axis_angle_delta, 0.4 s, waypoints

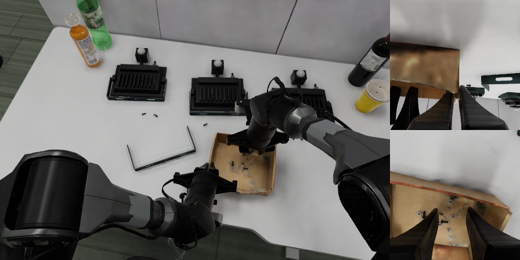R 314 -122 48, 1 -1 -100, 21 -98 1, 35. L 240 -20 50, 73 -4 -68, -2 100 -8, 6. Camera 13 -28 705, 45 9 -89, 19 -98 0

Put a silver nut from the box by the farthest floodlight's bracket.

right position: 0.0 0.2 -0.9; rotation: 0.15 0.99 -0.04 0.4; gripper: 3.0
left position: 0.0 0.0 0.0; gripper: 0.2
